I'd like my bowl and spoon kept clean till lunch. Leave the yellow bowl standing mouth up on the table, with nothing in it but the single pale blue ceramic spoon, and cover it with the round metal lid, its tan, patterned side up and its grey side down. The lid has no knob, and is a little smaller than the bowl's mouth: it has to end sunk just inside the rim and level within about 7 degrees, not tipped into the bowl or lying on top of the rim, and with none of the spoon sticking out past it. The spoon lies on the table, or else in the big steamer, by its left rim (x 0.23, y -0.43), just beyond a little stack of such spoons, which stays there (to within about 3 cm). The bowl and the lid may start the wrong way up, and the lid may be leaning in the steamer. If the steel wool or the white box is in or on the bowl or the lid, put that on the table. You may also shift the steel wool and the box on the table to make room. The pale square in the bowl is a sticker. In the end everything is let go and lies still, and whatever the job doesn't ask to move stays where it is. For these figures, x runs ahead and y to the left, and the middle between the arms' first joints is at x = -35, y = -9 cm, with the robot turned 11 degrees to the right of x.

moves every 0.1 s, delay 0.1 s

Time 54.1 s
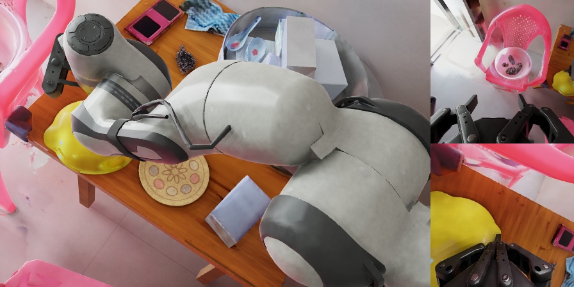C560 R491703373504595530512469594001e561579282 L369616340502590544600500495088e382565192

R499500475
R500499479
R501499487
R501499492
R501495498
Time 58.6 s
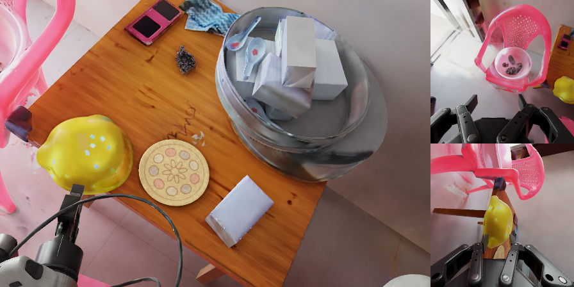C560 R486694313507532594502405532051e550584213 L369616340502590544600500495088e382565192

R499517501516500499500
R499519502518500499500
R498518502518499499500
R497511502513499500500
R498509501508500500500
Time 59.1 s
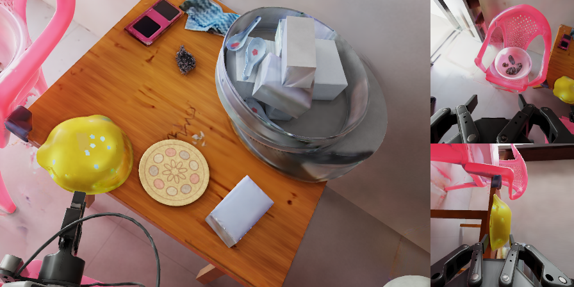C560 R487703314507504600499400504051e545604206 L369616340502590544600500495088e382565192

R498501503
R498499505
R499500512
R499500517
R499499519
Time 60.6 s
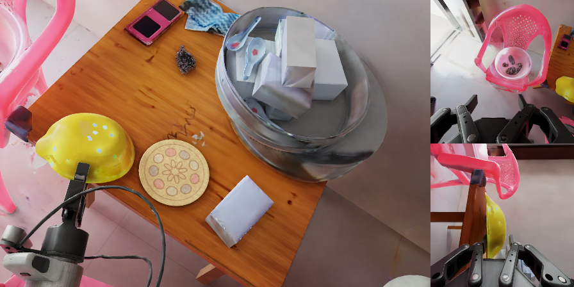C560 R487689325508500600499400500047e545600208 L369616340502590544600500495088e382565192

R500474510
R501476512500499500482
R501477514500499500482
R500479515500499500482
R500480516500499500491
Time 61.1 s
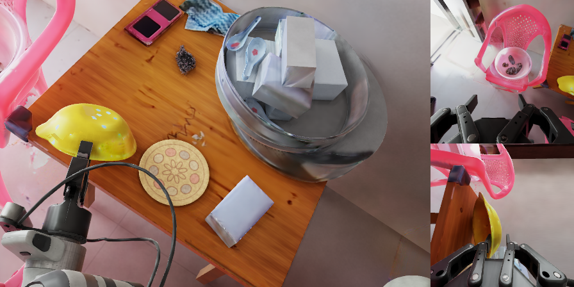C560 R488676332508500600500400500031e547592210 L369616340502590544600500495088e382565192

R500483515
R500485516
R499490511
R499493507
R499497502500499500474
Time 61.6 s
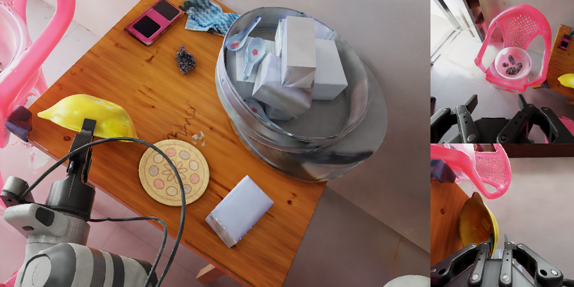C560 R488669339508500600500400500027e547588212 L369616340502590544600500495088e382565192

R499498501500499500474
R499499500500499500477
R499499500501499500487
R499498500501500500495
R499498500
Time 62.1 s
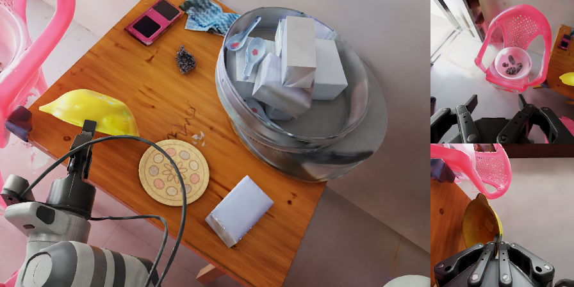C560 R488669339507500600499400500005e548588212 L369616340502590544600500495088e382565192

hold
hold
R500495500
R500490500
R500482499
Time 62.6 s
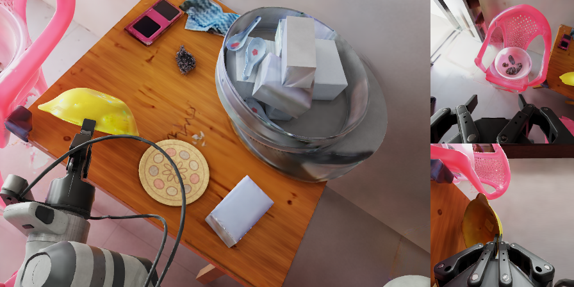C560 R488667339507499600500400499005e548588212 L369616340502590544600500495088e382565192

R501477499
R501479500
R501486500
R501495500498500477496
R500498499496500455496
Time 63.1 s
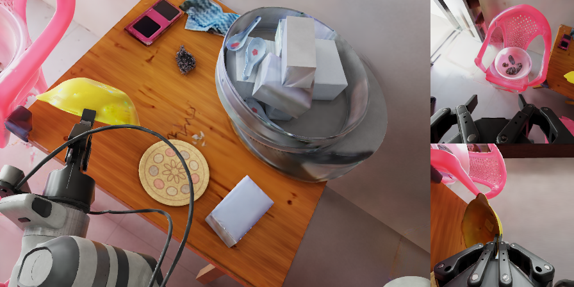C560 R488659339507499600492400500005e551582212 L369616340502590544600500495088e382565192

R501500500495501450496
R499499501495500450496
R499500501495500450496
R499500500496500450496
R500500500496501450496
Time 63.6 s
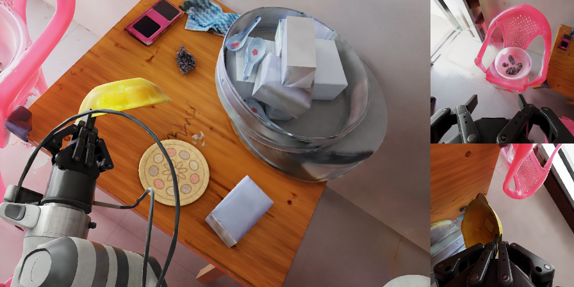C560 R488659339506500600414449505005e551579216 L369616340502590544600500495088e382565192

R499500501496501450496
R499499501495501450496
R499498500495500449496
R500499500495500450496
R500499500496500450496
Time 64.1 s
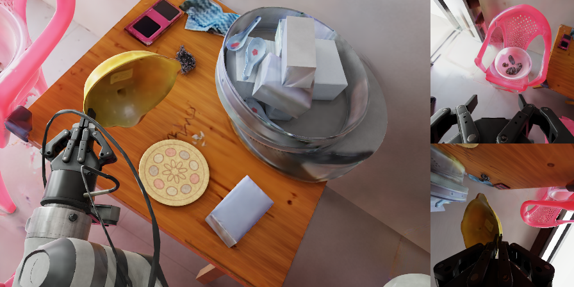C560 R488659339507500600410543506005e551577219 L369616340502590544600500495088e382565192

R500500500496501450496
R499499500496501450496
R499498500495500450496
R499498501495500450496
R500499501497500472496
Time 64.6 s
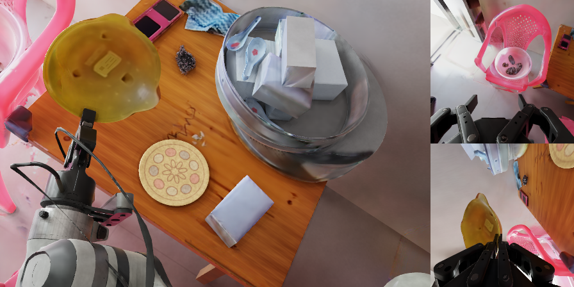C560 R488659339507500600486599501005e552575222 L369616340502590544600500495088e382565192

R499500500500500495496
hold
hold
hold
hold
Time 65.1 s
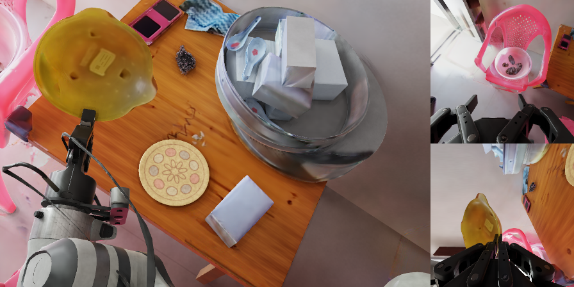C560 R488659339507500600500600500005e552574223 L369616340502590544600500495088e382565192

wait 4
R500502502497501500496
R500505503495502501496
R500512506489505502496
R500517508485506503496
R499519509483507503496
R500518510483506503496
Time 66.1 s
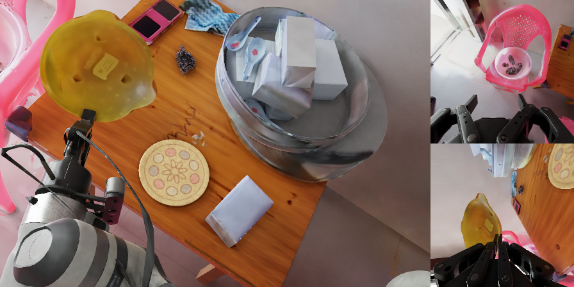C560 R488664342513517598496599484005e553571229 L369616340502590544600500495088e382565192

R500520507483506503496
R499520507482507503496
R499520508482507503496
R498520509483506503496
R500520508483506504496
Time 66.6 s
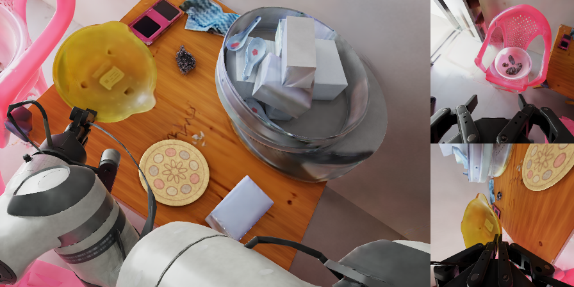C560 R488674347522547585487588455005e554569241 L369616340502590544600500495088e382565192

R499520506482507504496
R497519507482507503496
R497520507482506503496
R497522506484505503496
R498521506485505503496
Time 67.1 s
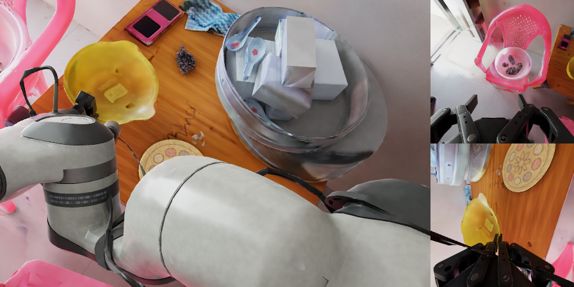C560 R488683351528572563474569432005e554570254 L369616340502590544600500495088e382565192

R498522504491503502496e501509527
R497522502495502501496e501510524
R498520500
R498518499
R498511498
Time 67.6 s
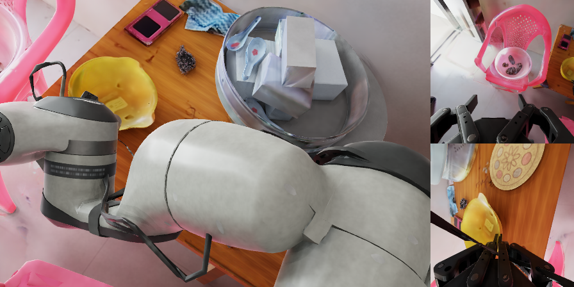C560 R488694353529580552469559426005e555574265 L369616340502590544600500495088e382565192

R499507500e502502509
R499502501e504500509
hold
R500501499500499500518
R499501498500499500518
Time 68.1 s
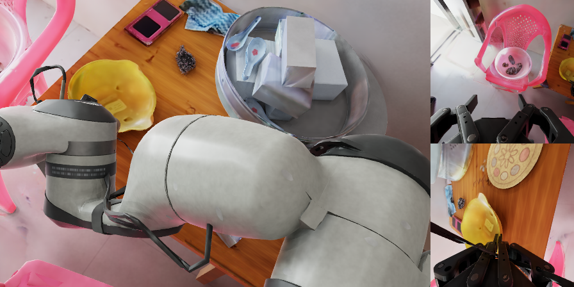C560 R488696353529580553469560426006e555575268 L369616340502590544600500495088e382565192

R500501499500500500516
R500501500500500500506
R498498497e505498507
R498495496e507496508
R497486494
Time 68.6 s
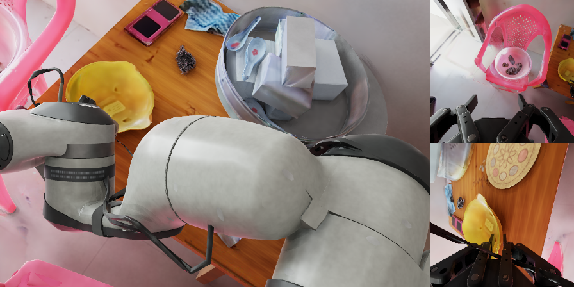C560 R487695351528580553470560426022e555575267 L369616340502590544600500495088e382565192

R495481491
R494472486
R496465488
R499469494499500500506e514486502
R500479497499500500506e512490506
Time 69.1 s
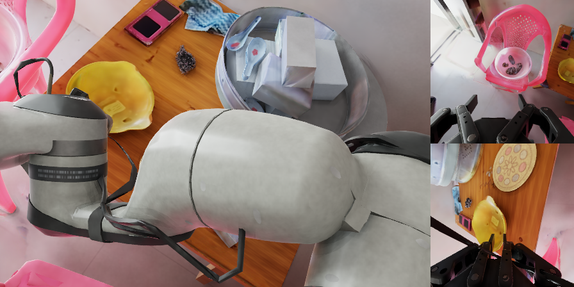C560 R485682347528580553470560426022e559569266 L369616340502590544600500495088e382565192

R501494501500500500506
hold
R499501498
hold
hold
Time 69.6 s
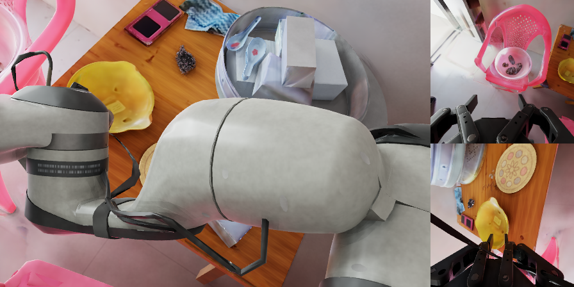C560 R485678346528580553470559425029e562567268 L369616340502590544600500495088e382565192

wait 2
R504498506500504501500e501501503
R516491523501513505500e505500509
R533483545502526509500e511500518
R550475562503536513500e517499525
R563470567504544515500e522498528
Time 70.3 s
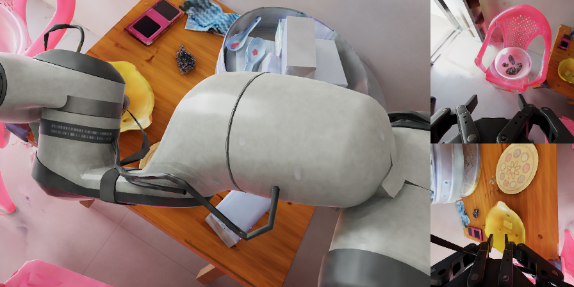C560 R495673360534582546444557440029e566567273 L369616340502590544600500495088e382565192

R573467566505549517500e526498529
R581465563506552516500e529498528
R584465556506552516500e531498527
R582467545505549515500e531498523
R574470535505543513500e529498518
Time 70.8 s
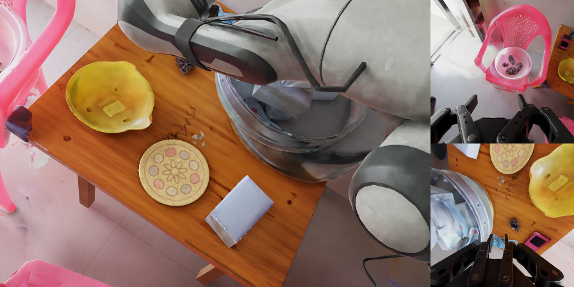C560 R538655395540590519409535524029e580566288 L369616340502590544600500495088e382565192

R563474525504536510500e525499514
R545480516503527508500e518500510
R524488507501516505500e510500505
R506496501500505502500e502500502
R497501498
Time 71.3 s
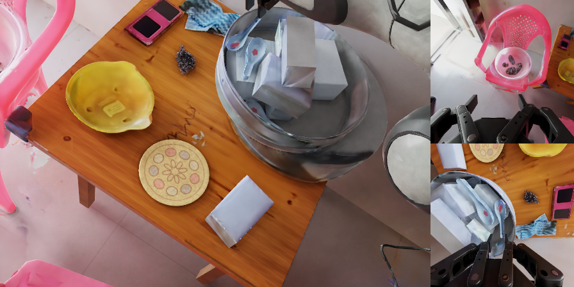C560 R564645406532595505430520568029e591565294 L369616340502590544600500495088e382565192

R497501499
hold
hold
hold
hold
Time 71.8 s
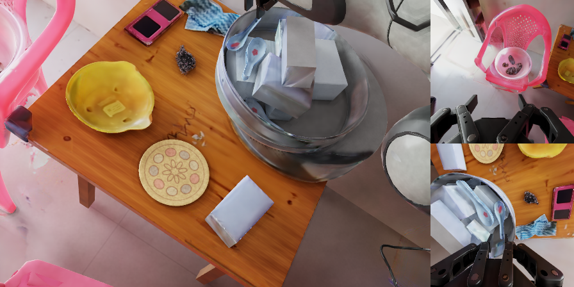C560 R563645406532595505430520568028e591565294 L369616340502590544600500495088e382565192

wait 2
R501504500
R501508501
R503516502500498499500
R504522503
R505523504500498500500
R506520504
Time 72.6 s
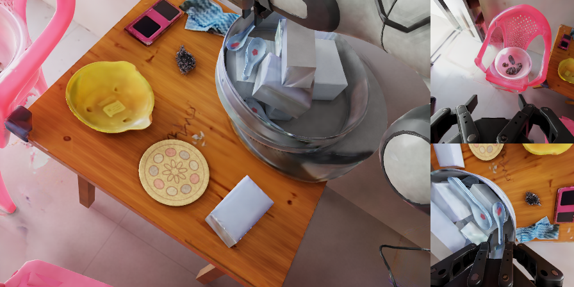C560 R564652406533594506428521566028e591565295 L369616340502590544600500495088e382565192

R506515503
R504514501
R502510501
R502506502
R502502502
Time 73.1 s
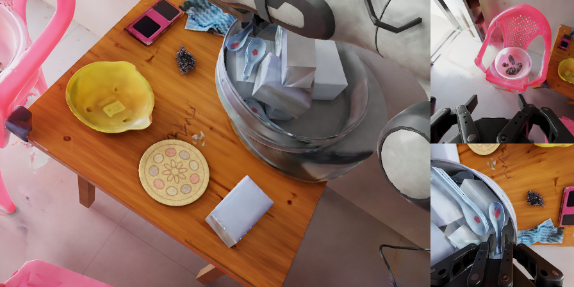C560 R567659407532595506428520566028e591566296 L369616340502590544600500495088e382565192

R501502501
R500501501501499499472
R500500501501499499472
R500500500500500500476
R500499500500501500486
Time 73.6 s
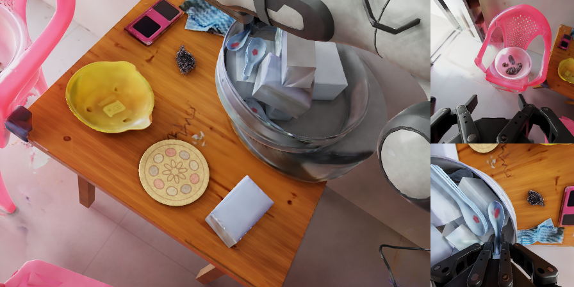C560 R567660407532594507427520565014e591566296 L369616340502590544600500495088e382565192

R500500500500500500488
R499500500500500500488
R500495500500500500488
R500490501
R500477500
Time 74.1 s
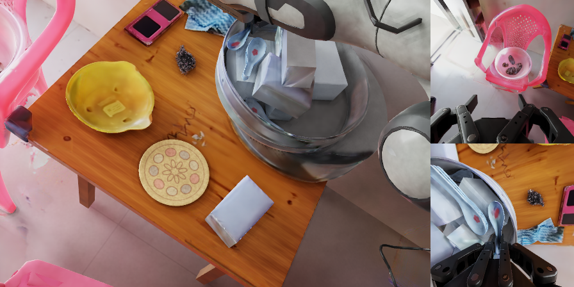C560 R567658407532594506428520566013e591566295 L369616340502590544600500495088e382565192

R500468499
R500461499
R499461499
R499473499
R499483499
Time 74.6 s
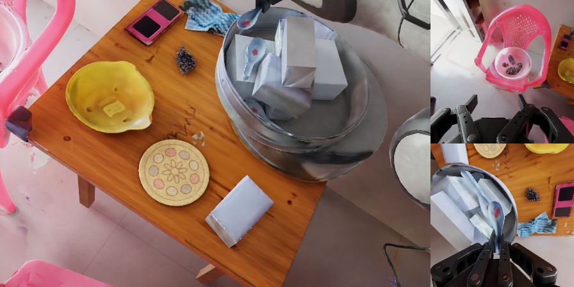C560 R567641407532594507428520566013e592564293 L369616340502590544600500495088e382565192

R500495500
hold
hold
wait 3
R484510499501498500490e495503501
R445538493502495502490e483510502
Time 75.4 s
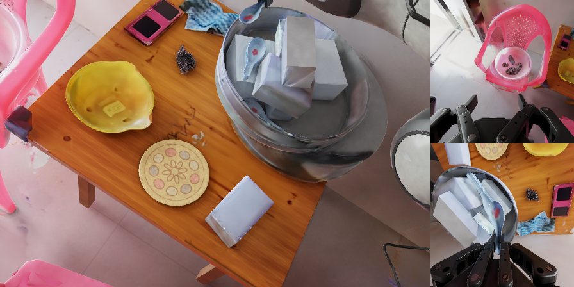C560 R566639407532595507427520565012e591564293 L369616340502590544600500495088e382565192

R398573480504492505490e469518502
R372595460505491508490e460524499
R377594445504491510490e462523495
R403575442502493509490e469518493
R442545459501497506490e482512496
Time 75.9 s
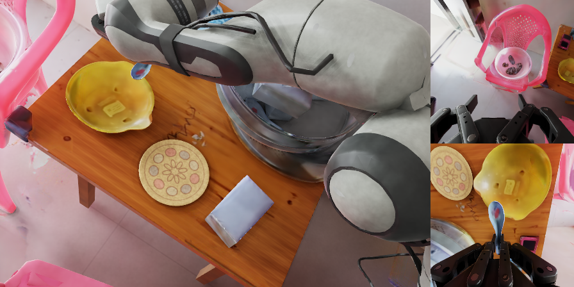C560 R511679387518597515416507554012e576573293 L369616340502590544600500495088e382565192

R481514486e495504499
R502497502
R504497503
R498501497
R498501497
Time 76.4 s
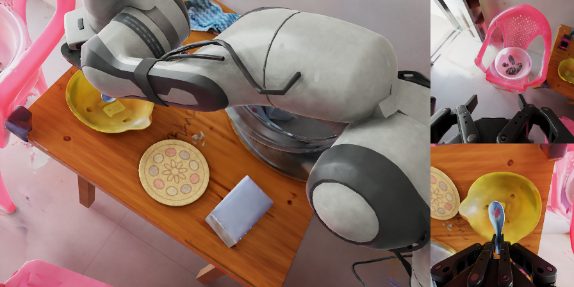C560 R502686380514598516415503553012e572576292 L369616340502590544600500495088e382565192

hold
R502499501
hold
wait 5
R499505500
R499509500
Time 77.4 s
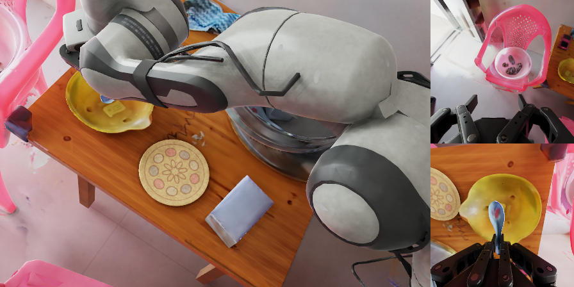C560 R502687380514598516415504553012e572576292 L369616340502590544600500495088e382565192

R498520501
R497527501500499500490
R497528502
R497524503
R498518502
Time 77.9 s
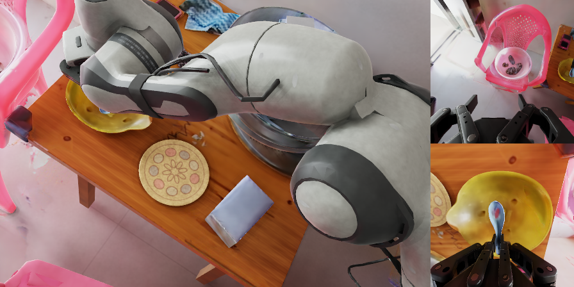C560 R501698379514598515415504552012e570581294 L369616340502590544600500495088e382565192

R499516502
R499511502
R499507502
R499502501
hold
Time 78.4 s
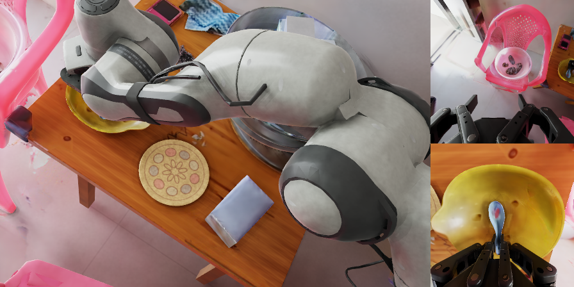C560 R501704379514598515415504552012e569585295 L369616340502590544600500495088e382565192

R500500502501500500514
R500500502501500500512
R500501501500500500512
hold
R499494500
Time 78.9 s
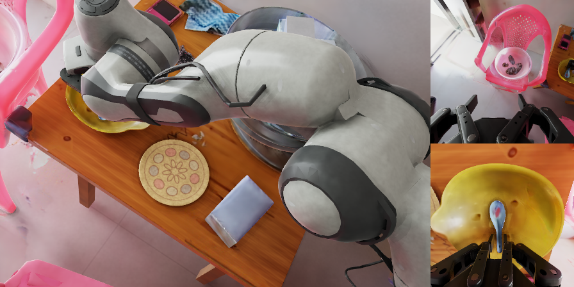C560 R501704380514598516415504552025e569584295 L369616340502590544600500495088e382565192

R498487500
R498472497
R498463495500501500500
R502462493502504501476
R507468493503507502476
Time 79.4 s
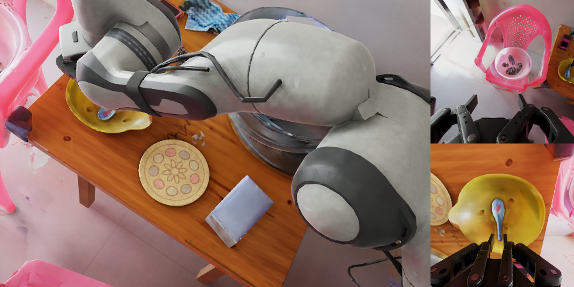C560 R500691379514598517415503553023e570579292 L369616340502590544600500495088e382565192

R514479492506511503479
R517484493508515504489
R520490490509515504500
R521491489508515504500
R523493490509515505500
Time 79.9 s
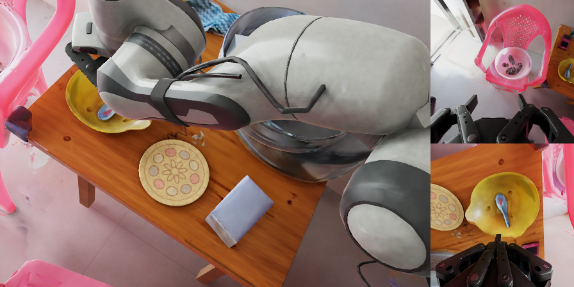C560 R508681375512596525431490572000e576566284 L369616340502590544600500495088e382565192

R523494490509515505500
R523497489509515504500
R523498489508515504500
R523499489509515504500
R524500489509515504500
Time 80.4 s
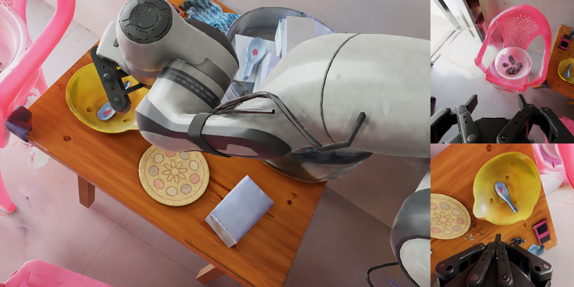C560 R519679371513592536456473586000e581556275 L369616340502590544600500495088e382565192

R523501489509515504500
R522502490509515505500
R523503490509515505500
R523505489508515504500
R522506490508515504500
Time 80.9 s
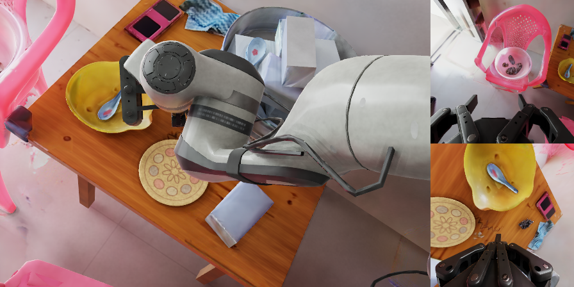C560 R532680365518587545486457589000e584552269 L369616340502590544600500495088e382565192

R521507491509515504500
R520509491509515504500
R520511490509515505500
R517512492508514504500
R515513493507512503500
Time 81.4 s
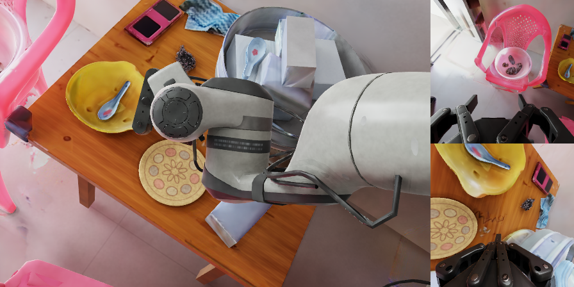C560 R543685361525582552515444581000e584550266 L369616340502590544600500495088e382565192

R509510497505509502500
R506509498505507502500
R505508498504507502500
R505508498504506501500
R504507499503505501500
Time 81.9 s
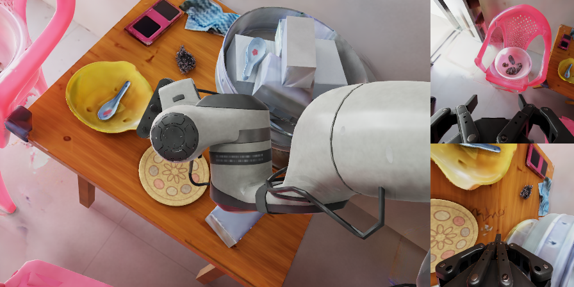C560 R547690359530578554531438572000e581552266 L369616340502590544600500495088e382565192

R503506500503504501500
R502504500
R501504499502502501500
R502505499502504501500
R503506500502503501500
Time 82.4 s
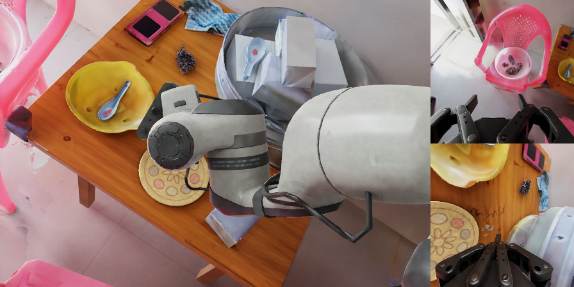C560 R549692358532577555537436567000e579553266 L369616340502590544600500495088e382565192

R500503500
hold
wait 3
R500504500
R499508500
R497518500500498500500
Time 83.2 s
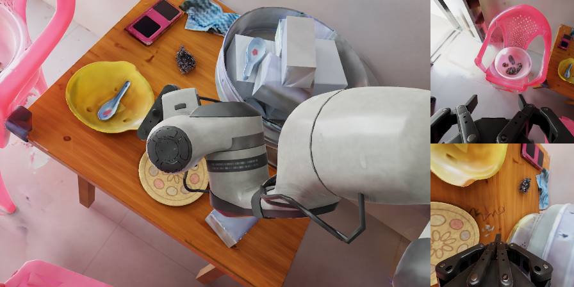C560 R549694358533576556539436566000e577554267 L369616340502590544600500495088e382565192

R495523501
R496524501
R497519501500499500500
R496513497
R496510494
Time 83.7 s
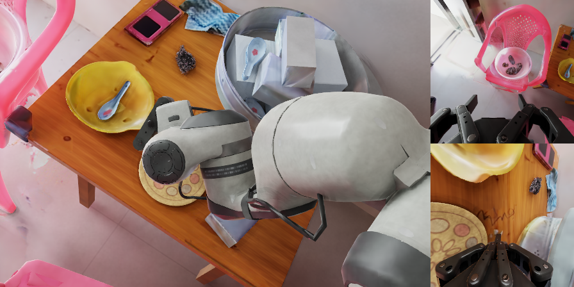C560 R548704357532577556537436567000e570560269 L369616340502590544600500495088e382565192

R491505487
R489503482
R487501476
R487501473
R487501473
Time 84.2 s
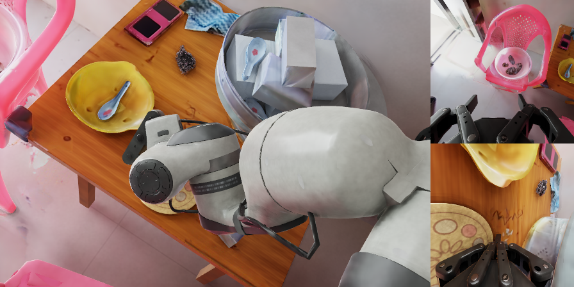C560 R543706350531576557537435567000e569560266 L369616340502590544600500495088e382565192

R488502474
R490502479
R492502483
R496501489
R498501493
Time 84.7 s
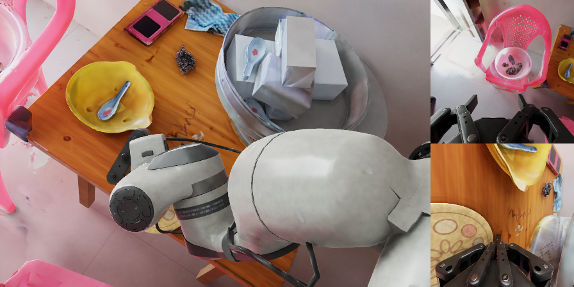C560 R537706339531576557537435567000e568558262 L369616340502590544600500495088e382565192

R500495497
R500489498
R497482492500500499528
R493481485501500498528
R488486476502500498525
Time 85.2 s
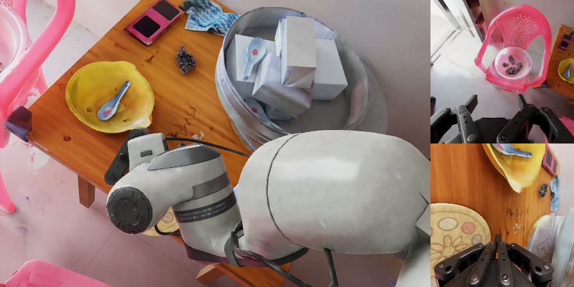C560 R536700337531576557537435567008e571556260 L369616340502590544600500495088e382565192

R485491471503500498516
R485493470503500498506
R485492471503500498500
R485492472504500498500
R485493472504500497500
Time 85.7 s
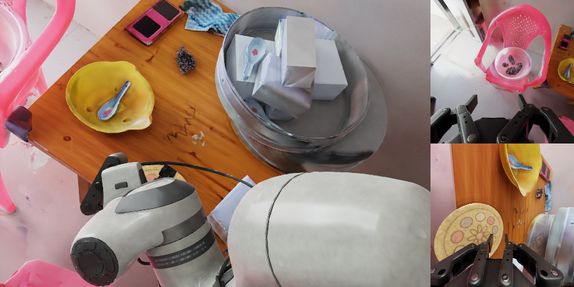C560 R528695322533571562534430563029e571554252 L369616340502590544600500495088e382565192

R485498471508500495500
R484502472511500494500
R485508473514500492500
R486507476513501493500
R490505484509501495500
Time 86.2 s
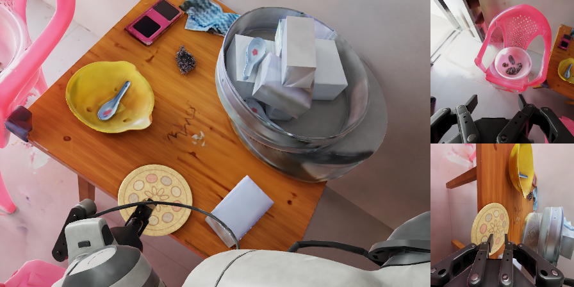C560 R521695308538555574525417549028e563559243 L369616340502590544600500495088e382565192

R492504488507501496500
R495503490506501496500
R493505487506501496500
R494504488505500497500
R496502493504500498500
